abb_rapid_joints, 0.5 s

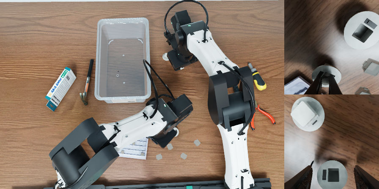R joints 17 140 115 -60 -1 -10, 472 -109 23, 9 4 -100, 44 -90 0, 48. L joints -56 113 70 -50 0 -10, 200 -17 29, -2 3 -100, -68 -74 -1, 10. Camera 24 4 926, 34 3 -94, 0 -100 -3
T_ROB_R: MoveAbsJ [16.9,140.2,115.0,-59.9,-0.8,-9.9], vmax, fine, tool0;
T_ROB_R: g_MoveTo 48.0;
T_ROB_L: MoveAbsJ [-56.1,112.6,70.2,-50.3,0.3,-10.4], vmax, fine, tool0;
T_ROB_L: g_MoveTo 9.9;

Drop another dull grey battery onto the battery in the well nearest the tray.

T_ROB_R: MoveAbsJ [16.9,140.2,114.5,-59.5,-0.8,-9.9], vmax, fine, tool0;
T_ROB_R: g_MoveTo 49.4;
T_ROB_L: MoveAbsJ [-56.7,111.2,69.7,-49.9,0.1,-11.6], vmax, fine, tool0;
T_ROB_L: g_MoveTo 7.0;
